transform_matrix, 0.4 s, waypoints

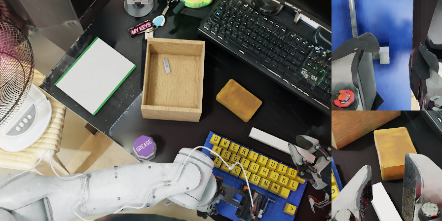R 411 -261 139, 64 77 -4, 77 -64 0, 22. L 248 -109 54, -10 -36 -93, -97 25 0, 21. Camera 186 4 1079, 25 4 -97, 17 -98 0
right matrix: 0.026 0.769 0.639 0.411 0.029 -0.640 0.768 -0.261 0.999 -0.001 -0.039 0.139; gripper: 0.022
left matrix: -0.230 -0.969 -0.095 0.248 -0.900 0.249 -0.357 -0.109 0.370 0.004 -0.929 0.054; gripper: 0.021

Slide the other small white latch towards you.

left matrix: -0.232 -0.969 -0.090 0.245 -0.898 0.248 -0.364 -0.162 0.375 -0.003 -0.927 0.059; gripper: 0.020
